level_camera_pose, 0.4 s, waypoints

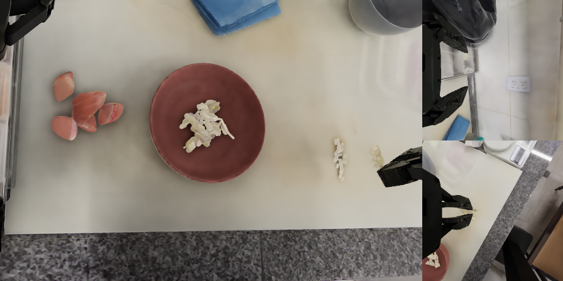R 515 627 106, 0 100 0, -86 0 -52, 12. L -61 527 337, 6 28 96, 100 2 -7, 95. Camera 716, 33 92 20, 94 -34 0
R629657276500600500414500448012 L485632334506528596600502493095

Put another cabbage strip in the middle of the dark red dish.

R610654280500600500402500482000
